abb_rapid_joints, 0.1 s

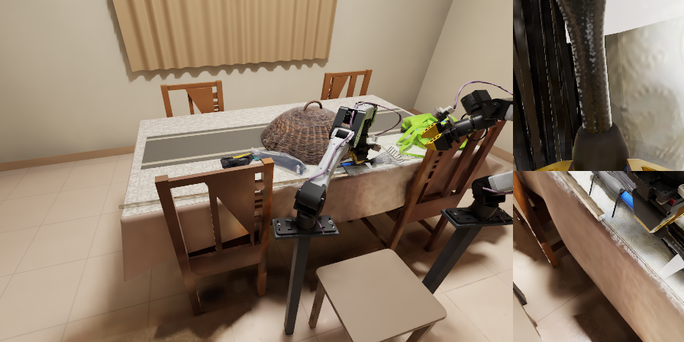R joints 3 53 46 -50 -47 -47, 204 -176 217, 33 75 -57, 91 -41 -2, 76. L joints -40 153 142 -82 6 43, 369 -19 31, -10 -4 -99, -99 -13 11, 20. Camera -579 515 662, 82 -6 -57, -8 -100 0
T_ROB_R: MoveAbsJ [3.4,52.6,46.1,-50.3,-47.0,-47.2], vmax, fine, tool0;
T_ROB_R: g_MoveTo 76.0;
T_ROB_L: MoveAbsJ [-39.8,152.5,142.1,-82.4,5.8,42.5], vmax, fine, tool0;
T_ROB_L: g_MoveTo 19.9;

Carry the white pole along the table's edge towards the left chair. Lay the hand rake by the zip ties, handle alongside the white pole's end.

T_ROB_R: MoveAbsJ [3.3,52.6,46.1,-50.3,-47.0,-47.2], vmax, fine, tool0;
T_ROB_R: g_MoveTo 76.3;
T_ROB_L: MoveAbsJ [-40.9,148.7,133.5,-76.2,5.7,41.7], vmax, fine, tool0;
T_ROB_L: g_MoveTo 0.0;
